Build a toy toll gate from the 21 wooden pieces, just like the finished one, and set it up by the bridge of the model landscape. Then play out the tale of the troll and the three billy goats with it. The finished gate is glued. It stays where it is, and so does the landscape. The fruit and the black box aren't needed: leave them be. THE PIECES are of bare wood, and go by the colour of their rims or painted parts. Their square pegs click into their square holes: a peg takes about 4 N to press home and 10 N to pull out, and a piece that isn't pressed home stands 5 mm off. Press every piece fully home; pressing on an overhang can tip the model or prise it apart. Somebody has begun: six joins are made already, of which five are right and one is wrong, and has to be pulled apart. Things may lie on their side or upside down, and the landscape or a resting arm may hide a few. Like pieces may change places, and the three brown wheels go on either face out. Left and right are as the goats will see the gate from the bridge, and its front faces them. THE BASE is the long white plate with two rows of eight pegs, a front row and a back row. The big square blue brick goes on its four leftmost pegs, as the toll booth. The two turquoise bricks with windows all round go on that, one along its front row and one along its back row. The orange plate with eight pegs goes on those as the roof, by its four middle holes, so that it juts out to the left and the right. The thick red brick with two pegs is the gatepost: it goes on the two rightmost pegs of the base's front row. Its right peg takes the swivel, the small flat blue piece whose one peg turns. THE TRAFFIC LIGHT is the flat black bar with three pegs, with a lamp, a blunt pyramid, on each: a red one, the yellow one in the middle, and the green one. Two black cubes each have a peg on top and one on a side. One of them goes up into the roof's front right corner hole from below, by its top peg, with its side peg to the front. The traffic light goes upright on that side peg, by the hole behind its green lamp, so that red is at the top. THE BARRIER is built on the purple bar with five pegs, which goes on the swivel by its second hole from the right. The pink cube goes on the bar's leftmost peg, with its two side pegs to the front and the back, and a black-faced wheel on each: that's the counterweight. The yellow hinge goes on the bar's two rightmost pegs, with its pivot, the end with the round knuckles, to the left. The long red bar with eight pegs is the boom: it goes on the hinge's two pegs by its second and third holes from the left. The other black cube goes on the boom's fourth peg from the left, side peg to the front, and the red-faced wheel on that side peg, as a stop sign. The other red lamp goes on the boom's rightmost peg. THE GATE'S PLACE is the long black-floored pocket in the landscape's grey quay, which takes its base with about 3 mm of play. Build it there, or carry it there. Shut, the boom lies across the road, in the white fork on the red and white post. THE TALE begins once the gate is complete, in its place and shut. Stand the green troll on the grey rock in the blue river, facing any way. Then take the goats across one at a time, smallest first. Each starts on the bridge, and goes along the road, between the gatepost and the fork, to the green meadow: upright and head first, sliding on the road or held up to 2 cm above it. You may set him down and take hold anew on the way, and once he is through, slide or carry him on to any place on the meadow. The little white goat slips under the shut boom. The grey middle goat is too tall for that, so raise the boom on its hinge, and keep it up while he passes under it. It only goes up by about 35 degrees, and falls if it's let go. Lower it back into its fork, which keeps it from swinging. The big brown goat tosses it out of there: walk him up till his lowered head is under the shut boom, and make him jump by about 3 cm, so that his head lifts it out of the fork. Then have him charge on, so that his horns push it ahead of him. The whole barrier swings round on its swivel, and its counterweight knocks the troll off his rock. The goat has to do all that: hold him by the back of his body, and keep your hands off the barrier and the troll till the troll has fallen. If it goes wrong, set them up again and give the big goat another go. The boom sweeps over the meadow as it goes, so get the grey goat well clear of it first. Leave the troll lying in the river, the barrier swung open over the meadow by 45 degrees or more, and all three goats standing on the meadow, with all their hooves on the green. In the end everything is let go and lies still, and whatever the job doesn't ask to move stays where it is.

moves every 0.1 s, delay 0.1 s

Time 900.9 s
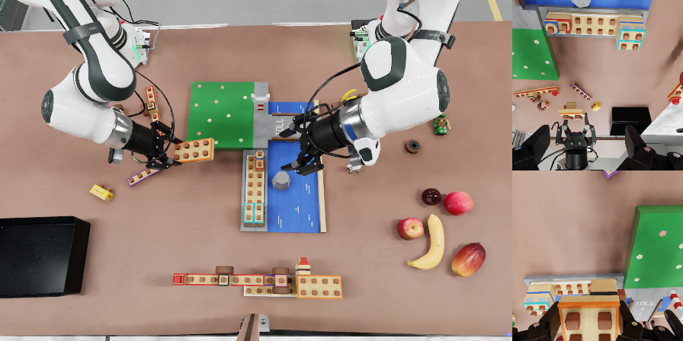C571 R446713333558581503499496600063e370600428 L513677319429571499502500400084e606602428

R544473478498501492490 L501499502
R548470477498501492490 L501499502
R539473479498501493490 L501499502
R539472478498501493490 L501499502
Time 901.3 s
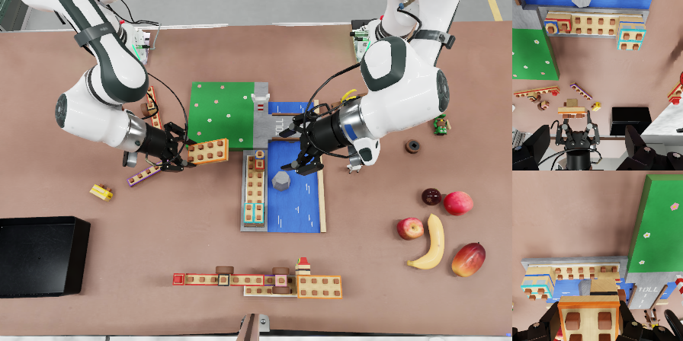C571 R455710331561579504498497600063e373601425 L513677319429571499502500400084e606602428

R541472477498501493490 L501499502
R547469475498502492490 L501499502
R540472478498502493490 L501499502
R541472479498502493490 L501500502
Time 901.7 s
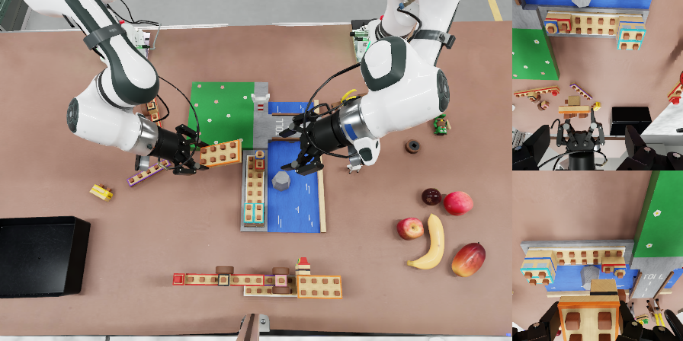C571 R465707328564577504498497600063e375604421 L513677319429571499502500400084e606601428

R538472480498501494490 L501500502
R537472480498501494490 L501501502
R534472481498501494490 L501501502
R529474482498501495490 L501501502
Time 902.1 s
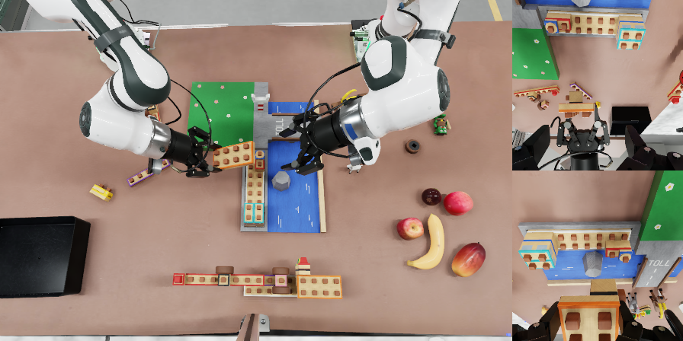C571 R476704325567574504497497600063e377607417 L513677319429570499502500400084e606601428

R525476483498501496490 L501501502
R521477484498501496490
R518478485498501497490
R516478486498501497490
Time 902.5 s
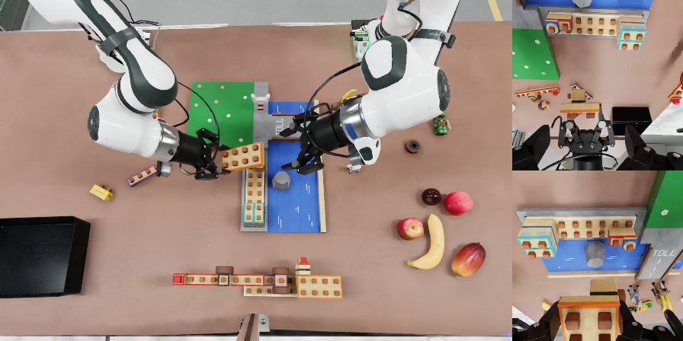C571 R481703323569573504497497600063e379608415 L514677320429571499502501400084e606601428

R515478487497501498490
R515478488497501498490
R514478488497501498490
R511479489497501498490
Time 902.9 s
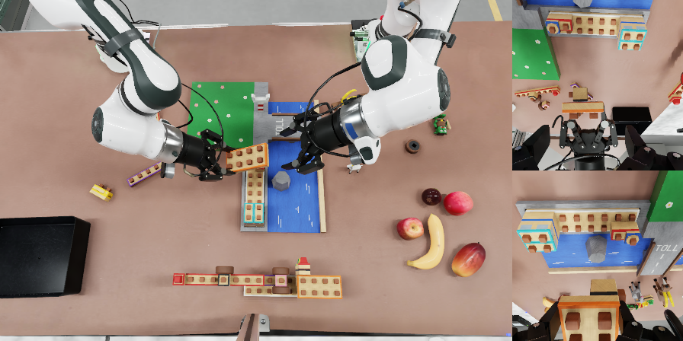C571 R484702322570572504497497600063e380609414 L514677320429571499502501400084e606601428

R508480489
R506481490
R505481490
R505481490
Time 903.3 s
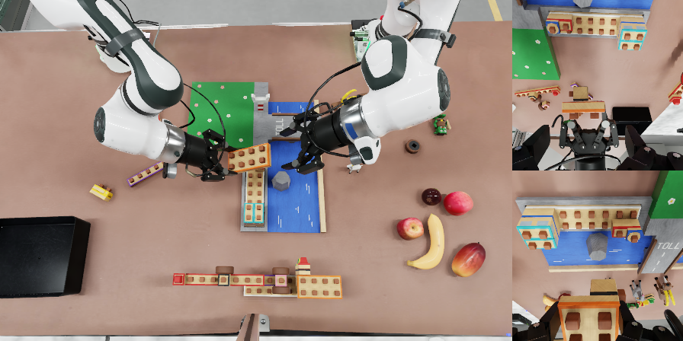C571 R485701322570571504497497600063e380610413 L514677320429571499502501400084e606601428

R504483492
R503489495
R501495499
hold
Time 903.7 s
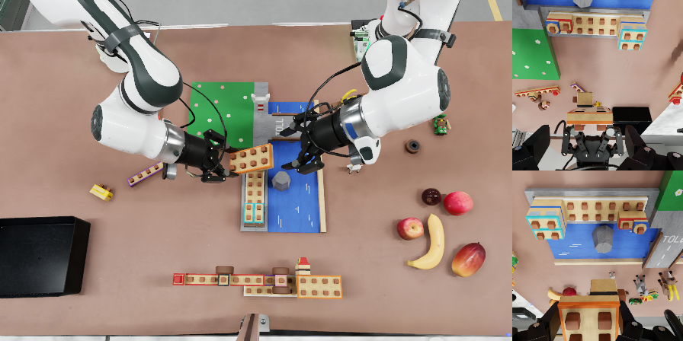C571 R487696319571570502498499600063e380610413 L514677320429571499502501400084e606601428

R499501502
R498501502
R498501502
R498501502
R498501502
R498501502
R498501502
R498501502
R499501502
R499500501
